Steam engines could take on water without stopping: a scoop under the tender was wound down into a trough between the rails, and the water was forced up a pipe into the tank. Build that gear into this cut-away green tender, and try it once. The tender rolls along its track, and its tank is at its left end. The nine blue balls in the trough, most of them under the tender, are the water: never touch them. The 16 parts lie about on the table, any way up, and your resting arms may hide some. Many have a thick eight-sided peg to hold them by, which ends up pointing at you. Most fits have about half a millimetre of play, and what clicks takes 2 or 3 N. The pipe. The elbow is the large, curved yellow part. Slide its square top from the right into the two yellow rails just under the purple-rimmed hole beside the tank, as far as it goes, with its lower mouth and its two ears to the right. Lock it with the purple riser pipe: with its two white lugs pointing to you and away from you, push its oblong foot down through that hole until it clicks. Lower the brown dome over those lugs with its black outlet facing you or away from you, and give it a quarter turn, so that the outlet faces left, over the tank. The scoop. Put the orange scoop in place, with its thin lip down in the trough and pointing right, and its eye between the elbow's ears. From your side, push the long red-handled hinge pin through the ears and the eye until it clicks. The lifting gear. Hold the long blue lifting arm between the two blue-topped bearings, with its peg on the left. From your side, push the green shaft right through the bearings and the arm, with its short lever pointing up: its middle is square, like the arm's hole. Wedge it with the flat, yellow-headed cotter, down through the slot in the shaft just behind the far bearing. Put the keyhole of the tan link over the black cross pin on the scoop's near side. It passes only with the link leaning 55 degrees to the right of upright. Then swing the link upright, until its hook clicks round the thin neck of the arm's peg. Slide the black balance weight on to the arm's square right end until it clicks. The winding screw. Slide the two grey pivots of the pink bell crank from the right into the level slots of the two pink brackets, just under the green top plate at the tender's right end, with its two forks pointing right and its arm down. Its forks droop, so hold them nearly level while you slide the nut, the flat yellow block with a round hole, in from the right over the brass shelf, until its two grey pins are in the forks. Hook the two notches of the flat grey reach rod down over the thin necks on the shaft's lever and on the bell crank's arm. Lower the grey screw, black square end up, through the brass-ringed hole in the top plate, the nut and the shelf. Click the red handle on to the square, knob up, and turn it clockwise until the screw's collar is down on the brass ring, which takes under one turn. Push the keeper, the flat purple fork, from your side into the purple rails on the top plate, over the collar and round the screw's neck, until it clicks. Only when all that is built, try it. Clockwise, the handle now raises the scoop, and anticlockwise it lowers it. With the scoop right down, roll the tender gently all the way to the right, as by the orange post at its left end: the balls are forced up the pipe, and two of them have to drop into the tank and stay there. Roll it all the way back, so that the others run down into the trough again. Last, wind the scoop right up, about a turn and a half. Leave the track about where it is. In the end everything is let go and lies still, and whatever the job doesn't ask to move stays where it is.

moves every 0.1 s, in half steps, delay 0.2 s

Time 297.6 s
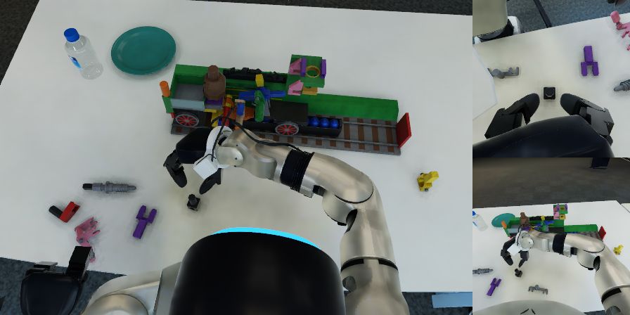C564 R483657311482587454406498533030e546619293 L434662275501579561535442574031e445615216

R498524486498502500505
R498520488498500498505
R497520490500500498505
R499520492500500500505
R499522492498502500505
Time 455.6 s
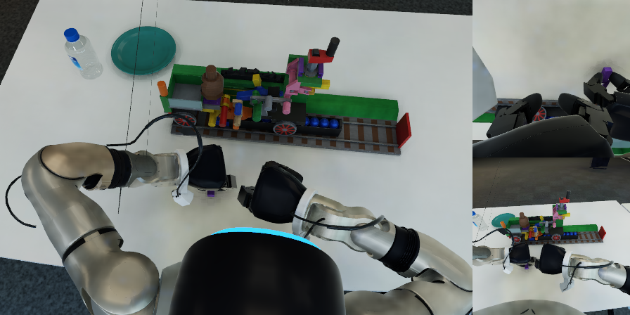C564 R520649305502587549400500505023e580629265 L490670317500599514600501494013e445604296

R500500500500500500505 L503496504
R500500500500500500505
R500500500500500500505
R500500500500500500505
R500500500500500500505
R500500500500500500505
R500500500500500500505 L498504500
R500500500500500500505 L498506500
R500500500500500500505 L500510498
R500500500500500500505 L498512498
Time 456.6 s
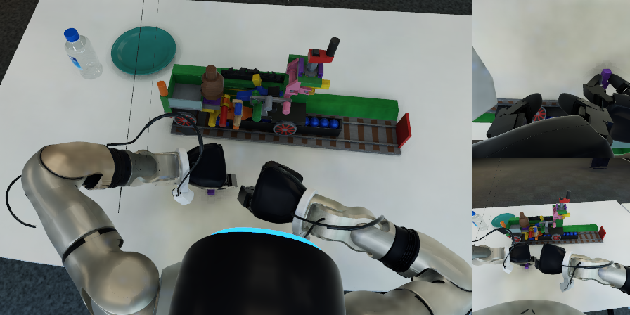C564 R520649305502587549400500505023e580629265 L491670318499599516600502493013e445604296

R500500500500500500505 L497514496500500500490
R500500500500500500505 L495514497
R500500500500500500505 L495514497500502502490
R500500500500500500505 L495514497
R500500500500500500505 L497510496
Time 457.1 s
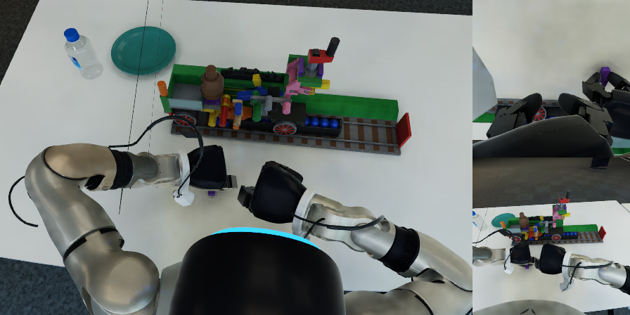C564 R520649305502587549400500505023e580629265 L491672318500599517600502493013e445605296

R500500500500500500505 L497508494
R500500500500500500505 L497506496
R500500500500500500505 L497506496
R500500500500500500505 L497506494
R500500500500500500505 L497506494
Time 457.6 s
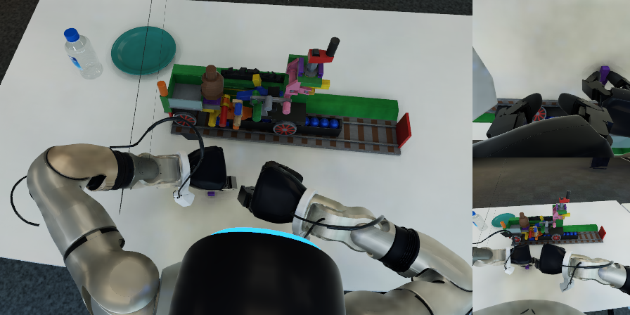C564 R520649305502587549400500505023e580629265 L490672318499599517600502492013e445606296

R500500500500500500505 L497504496
R500500500500500500505 L497504496
R500500500500500500505 L497504496
R500500500500500500505 L498502498
R500500500500500500505
R500500500500500500505 L498500498498500500521
R500500500500500500505 L498500498498500502521
R500500500500500500505 L498500498500500502515
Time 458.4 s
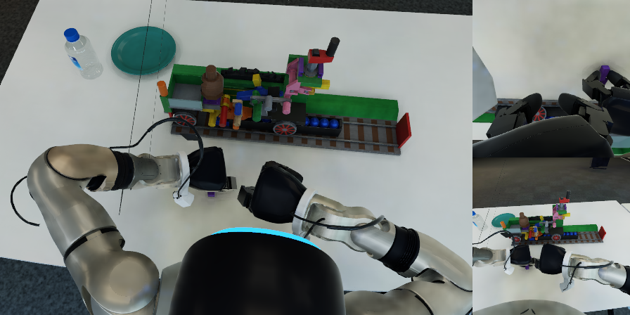C564 R520649305502587549400500505023e580629265 L490672318500599517600502492013e445606296

R500500500500500500505 L500498502502498500511
R500500500500500500505 L500498502502498500509
R500500500500500500505 L500498502502500500508
R500500500500500500505 L501498504500500500507
R500500500500500500505 L501498504500500500506
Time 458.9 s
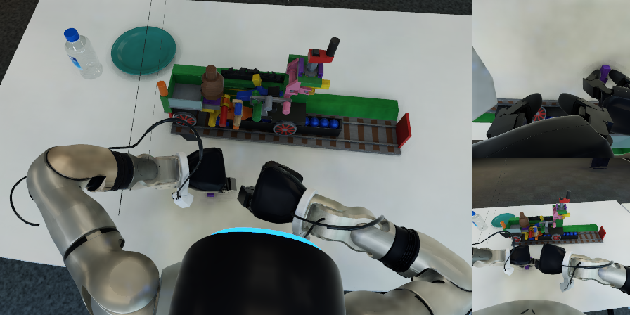C564 R520649305502587549400500505023e580629265 L490673318499599516600502492022e445605296

R500500500500500500505 L502478498500500500506
R500500500500500500505 L501456496502498500506
R500500500500500500505 L492434501497492494506
R500500500500500500505 L485424508495488491506
R500500500500500500505 L487434510492488489505
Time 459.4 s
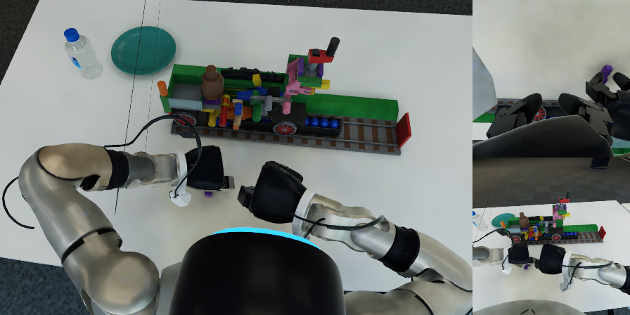C564 R520649305502587549400500505023e579630265 L488667317498599516600504494023e443602294

R486510498500500500505 L482438517488482486507
R471518498500500500505 L473438526485476482507
R474518500500502500505 L474446530490476485506
R465530499500502498507 L474446532489474483507
R449540497500502498507 L471440537487472482507
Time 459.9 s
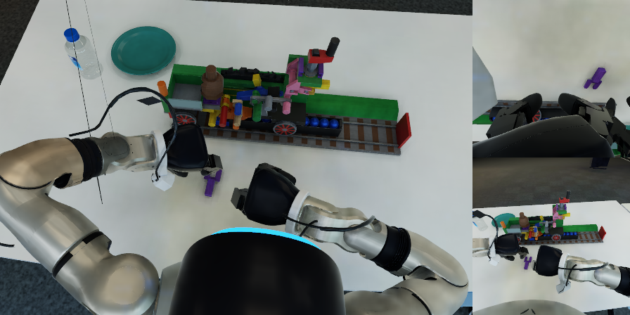C564 R515651305501587549400499504023e576633267 L481655321503600508600497509025e439595289

R457534496500502498507 L477448534489476483506
R459536498499504496509 L480452531489478483507
R449540497500502498509 L478452531489476483507
R443540496500502500508 L479452533491474483506
R445542496499502496509e441540496 L475448538489470481507
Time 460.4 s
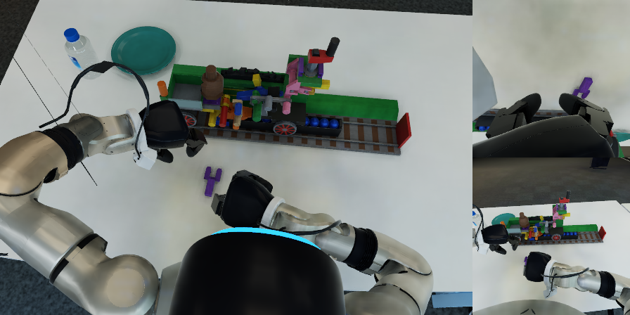C564 R504658304501587549400499504027e567640269 L475647327510599498596490526028e437593287

R441542495499502496508 L472444543487466480507
R457530496502500498507 L479454535491474483506
R469528496501500496507 L481458533491474483506
R465524495502500500506 L479456537489470481505
R469516494500498500506 L474452544487462478505
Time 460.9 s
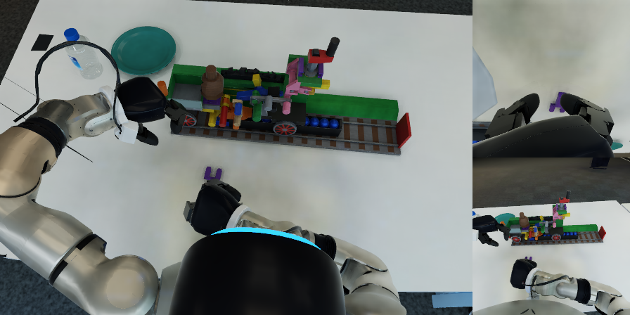C564 R494665303503587549400500506030e556647269 L469640333520597491588486546030e437592286

R485508496500500500505 L474452546484460476505
R493502495500498500505 L476458544484460476505
R493498495502498502505 L478462544484462476505
R493498495502498502505e501494510 L478468544485460478505
R493496495500498502505e501492510 L480468545485460478505
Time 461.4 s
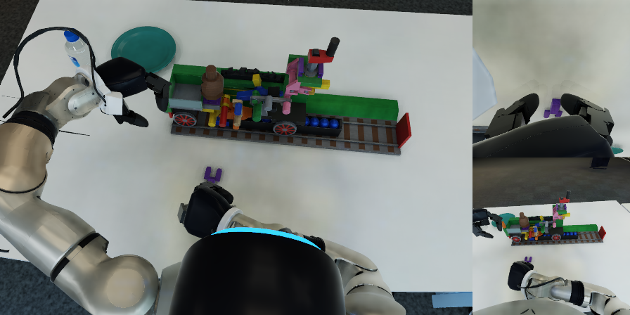C564 R491668303504587549400501506031e553648269 L464633340536592485570484570030e438593288

R495498495500498502505 L484472545485458478505
R497500494498500502505 L486476544484458476505
R497498496500500502505 L486482542484458476500
R498498498500500500505 L488486542485460478500
R500498500500500500505 L490490542485462480500
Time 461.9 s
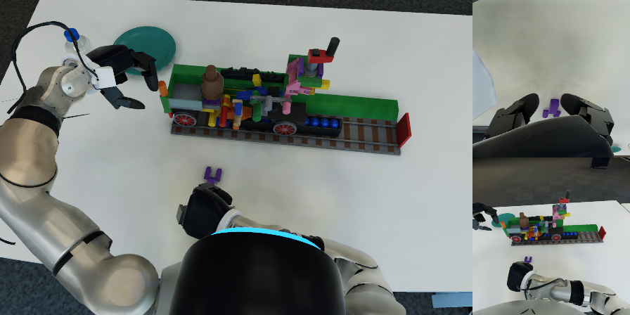C564 R490667303503587549400500505031e553648270 L461630348553583484545488588031e440595291

R500500500500500500505 L493492537485464482500
R500498502500500500505 L492492529489470483500
R500500502500500500505e504492512 L493494523492476487500
R500500500500500500505e504492512 L497496521496480488500
R502502500500500500505 L497498521497480490500
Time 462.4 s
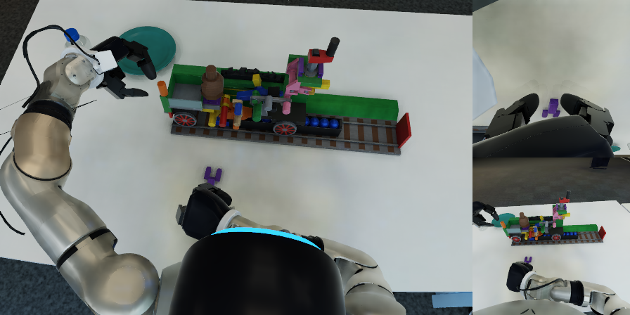C564 R490667303503587550400500505031e553647270 L461631355565575488524496597031e443597294

R502502500500500500505 L497498519497480490500
R500500500500500500505 L499498518495482491500
R500500500500500500505 L496494515499486494500
R500500500500500500505 L496492511501492496500
R500500500500500500505 L493490507504494497500
